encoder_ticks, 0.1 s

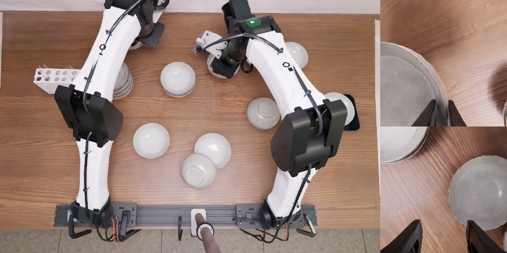R joints 15 119 106 -61 -7 -45, 442 -97 139, 22 20 -95, 87 -48 11, 38. L joints -16 137 141 -73 -14 8, 527 133 167, 39 13 -91, -32 -91 -27, 10. Camera 59 -4 785, 28 -1 -96, 1 -100 1
2223,3398,3252,1354,1964,1539,38,1862,3612,3654,1214,1887,2144,10

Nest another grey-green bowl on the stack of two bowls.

2160,3437,3284,1344,1895,1629,38,1800,3568,3624,1188,1845,2066,0
